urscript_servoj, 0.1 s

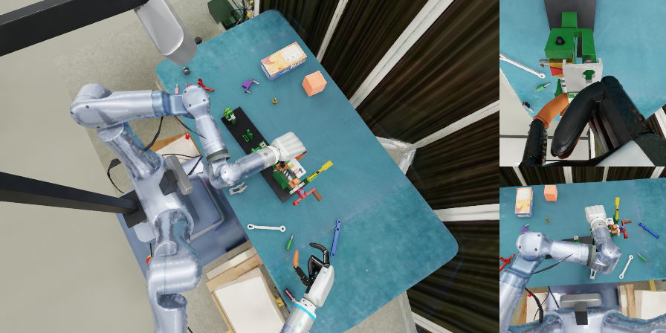R joints -28 -78 102 -91 146 50 -201, 302 -358 301, 10 100 0, 100 -10 0, 39, tips -39 91 118, -59 124 141, -43 77 79, -57 76 66, -73 78 56. L joints -110 -105 -52 -74 -29 94 74, 434 -108 210, 6 -51 -86, 99 11 0, 34, tips 14 92 122, 35 127 142, 30 83 80, 44 81 69, 59 84 56. Camera 197 -224 1051, 12 20 -97, 87 -50 0
servoj([-0.4953, -1.3605, 1.7737, -1.5949, 2.5461, 0.8712, -3.5066]) # right
rq_move(156) # right
set_thumb([-0.039, 0.091, 0.118]) # right
set_index([-0.059, 0.124, 0.141]) # right
set_middle([-0.043, 0.077, 0.079]) # right
set_ring([-0.057, 0.076, 0.066]) # right
set_little([-0.073, 0.078, 0.056]) # right
servoj([-1.9128, -1.8331, -0.9006, -1.2849, -0.5069, 1.6345, 1.2851]) # left
rq_move(168) # left
set_thumb([0.014, 0.092, 0.122]) # left
set_index([0.035, 0.127, 0.142]) # left
set_middle([0.030, 0.083, 0.080]) # left
set_ring([0.044, 0.081, 0.069]) # left
set_little([0.059, 0.084, 0.056]) # left

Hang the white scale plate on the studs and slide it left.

rq_move(148) # right
set_thumb([-0.038, 0.092, 0.117]) # right
set_index([-0.059, 0.123, 0.141]) # right
servoj([-1.9166, -1.8481, -0.8888, -1.2654, -0.4969, 1.6182, 1.2865]) # left
rq_move(255) # left
